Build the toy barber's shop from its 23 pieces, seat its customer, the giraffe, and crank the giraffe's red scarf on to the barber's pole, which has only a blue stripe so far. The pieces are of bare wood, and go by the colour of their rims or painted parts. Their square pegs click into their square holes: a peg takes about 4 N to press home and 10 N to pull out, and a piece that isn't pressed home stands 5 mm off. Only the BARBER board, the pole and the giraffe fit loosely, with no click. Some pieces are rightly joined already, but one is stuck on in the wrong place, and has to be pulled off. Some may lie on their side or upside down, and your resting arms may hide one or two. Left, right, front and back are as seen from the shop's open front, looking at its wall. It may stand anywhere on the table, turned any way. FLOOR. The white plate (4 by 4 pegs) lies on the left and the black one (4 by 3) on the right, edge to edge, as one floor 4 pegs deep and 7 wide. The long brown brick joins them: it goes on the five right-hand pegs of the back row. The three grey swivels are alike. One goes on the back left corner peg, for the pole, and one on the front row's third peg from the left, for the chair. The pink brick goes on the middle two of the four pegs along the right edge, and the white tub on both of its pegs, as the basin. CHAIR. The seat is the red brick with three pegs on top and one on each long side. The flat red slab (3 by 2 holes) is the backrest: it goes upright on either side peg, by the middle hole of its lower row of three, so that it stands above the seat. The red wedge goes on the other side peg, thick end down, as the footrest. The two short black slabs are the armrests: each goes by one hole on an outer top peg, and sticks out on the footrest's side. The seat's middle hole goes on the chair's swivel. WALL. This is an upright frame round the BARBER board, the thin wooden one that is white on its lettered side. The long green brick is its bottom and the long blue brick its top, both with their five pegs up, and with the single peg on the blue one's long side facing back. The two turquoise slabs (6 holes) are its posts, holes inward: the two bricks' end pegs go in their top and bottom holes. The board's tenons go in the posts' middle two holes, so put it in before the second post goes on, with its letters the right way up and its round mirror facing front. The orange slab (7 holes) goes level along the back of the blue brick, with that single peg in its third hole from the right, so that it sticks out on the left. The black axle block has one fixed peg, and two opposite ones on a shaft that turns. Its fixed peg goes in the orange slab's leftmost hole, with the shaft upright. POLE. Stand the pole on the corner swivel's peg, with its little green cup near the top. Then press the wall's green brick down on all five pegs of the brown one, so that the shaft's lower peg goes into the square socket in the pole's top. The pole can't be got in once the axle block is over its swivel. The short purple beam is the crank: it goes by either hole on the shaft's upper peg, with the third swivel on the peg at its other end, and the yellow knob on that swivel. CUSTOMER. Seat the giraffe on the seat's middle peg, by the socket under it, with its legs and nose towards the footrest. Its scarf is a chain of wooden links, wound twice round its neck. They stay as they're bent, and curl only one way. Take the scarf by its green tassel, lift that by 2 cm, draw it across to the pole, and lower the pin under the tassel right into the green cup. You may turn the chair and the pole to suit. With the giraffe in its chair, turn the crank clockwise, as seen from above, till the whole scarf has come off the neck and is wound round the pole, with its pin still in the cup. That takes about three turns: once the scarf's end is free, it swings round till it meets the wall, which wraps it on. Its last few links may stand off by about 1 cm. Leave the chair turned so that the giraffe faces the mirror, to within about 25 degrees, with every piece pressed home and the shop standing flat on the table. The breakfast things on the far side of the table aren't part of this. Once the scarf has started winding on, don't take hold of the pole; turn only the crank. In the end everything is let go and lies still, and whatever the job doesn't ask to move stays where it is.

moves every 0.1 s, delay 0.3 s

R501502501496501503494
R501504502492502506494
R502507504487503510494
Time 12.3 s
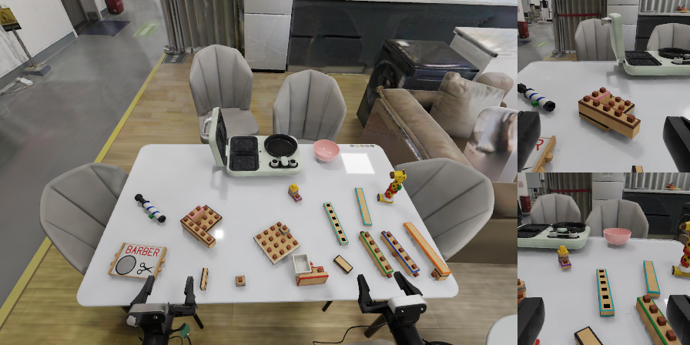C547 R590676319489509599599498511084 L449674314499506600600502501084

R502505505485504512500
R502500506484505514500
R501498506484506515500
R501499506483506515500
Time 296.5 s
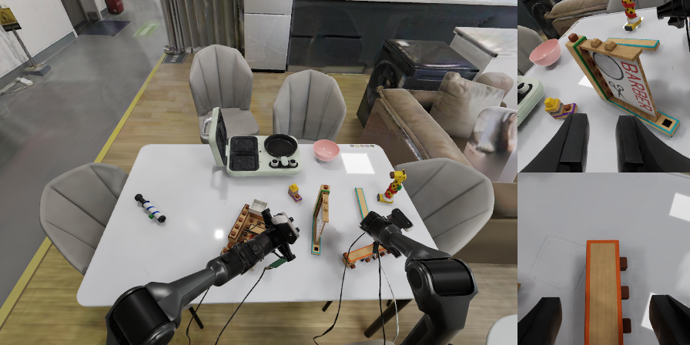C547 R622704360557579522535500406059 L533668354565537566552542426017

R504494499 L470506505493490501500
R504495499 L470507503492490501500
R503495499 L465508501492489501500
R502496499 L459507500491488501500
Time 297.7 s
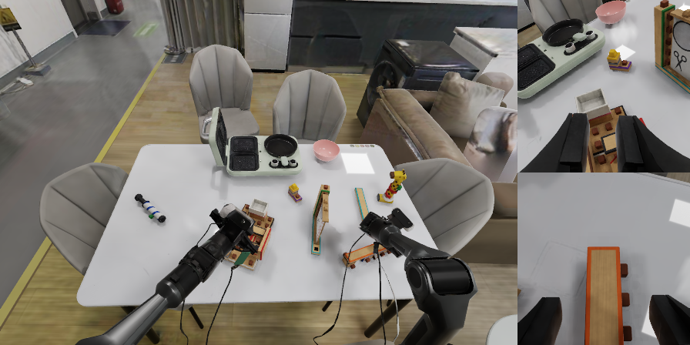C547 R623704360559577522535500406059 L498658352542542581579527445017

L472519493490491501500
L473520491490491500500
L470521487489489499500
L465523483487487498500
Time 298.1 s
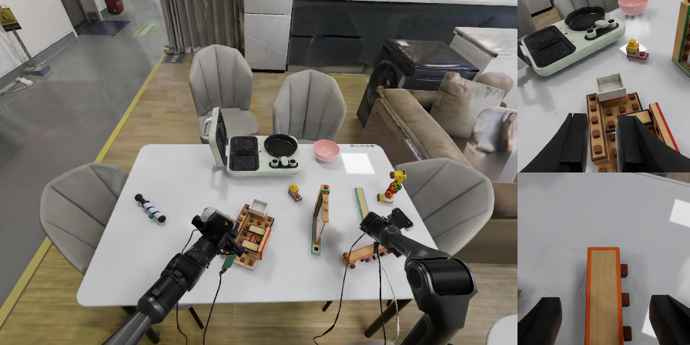C547 R623704360559577522535500406059 L485657347533544584587521455017

L474522490488490499500
L476524488488491500500
L478525487488491499500
L478526485488491499500
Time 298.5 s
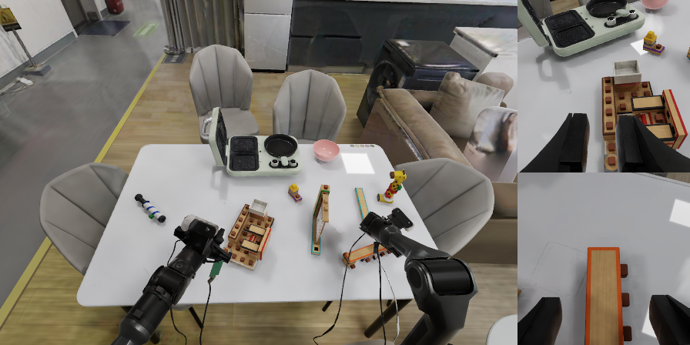C547 R623704360559577522535500406059 L476657341526546585592515463017

L480526488488491499500
L487525494489494500500
L490524496489495500500
L492524497490496501500
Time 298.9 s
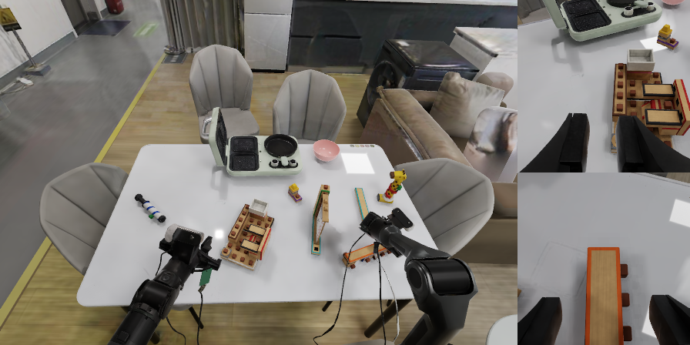C547 R623704360559577522535500406059 L469658335520548585596509472017

L493524497490496501500
L494524498490496501500
L494523499489496502500
L493523499490497502500
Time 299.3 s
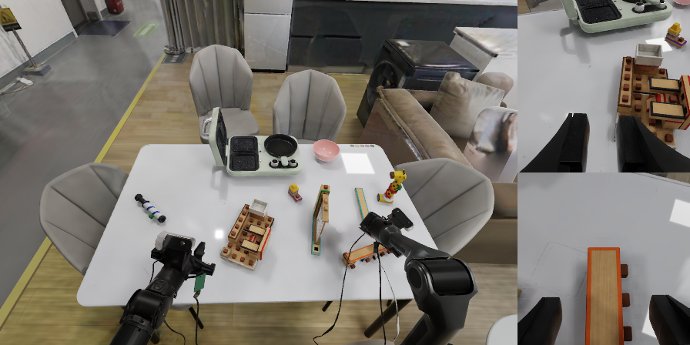C547 R623703361559577522535500406059 L465659331517549586597505478017

L493523499490497503500
L494522500490498503500
L497522502490499503500
L499521504490499503500
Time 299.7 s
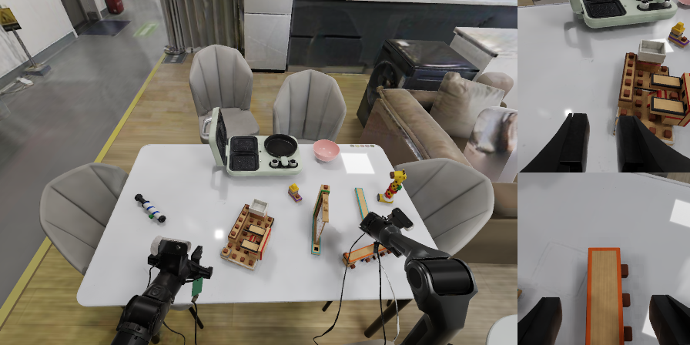C547 R623703361559577522535500406059 L463660329515550585598502481017

L500521505491500503500
L500521505491500504500
L500520506491500504500
L500520506491500504500
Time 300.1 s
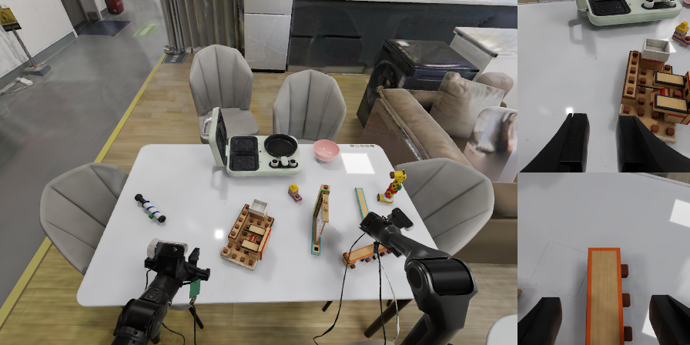C547 R623703361559577522535500406059 L462660328514550585599501483017

L500516505493500503500
L500514504494500503500
L500509503496500502500
L501505502
L501502501
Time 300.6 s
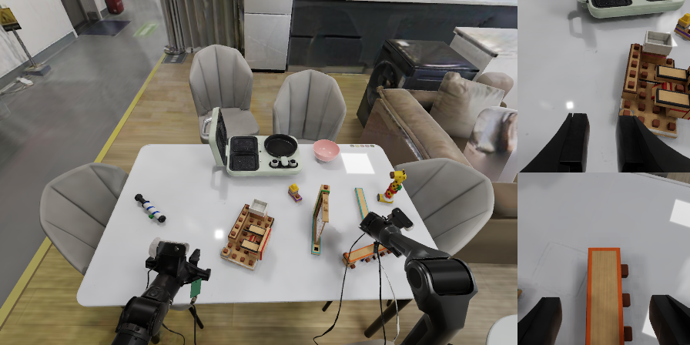C547 R623703361559577522535500406059 L462663328514554583599501483017

hold
hold
hold
R506507502
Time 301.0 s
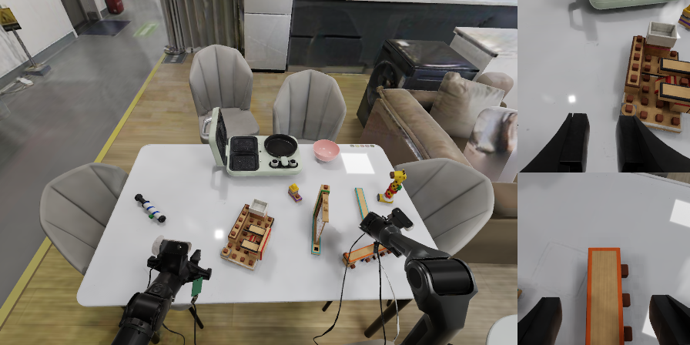C547 R623703361559577522535500406059 L462665329513556582598502483017

R511514504
R510514504
R511517503
R511518503
R511518502
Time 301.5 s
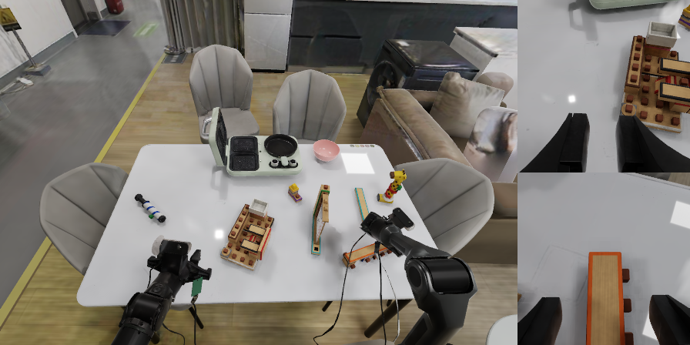C547 R624704361560577523536500407059 L462665329513556582598502483017

R510517501
R508515500
R506513499
R505512498
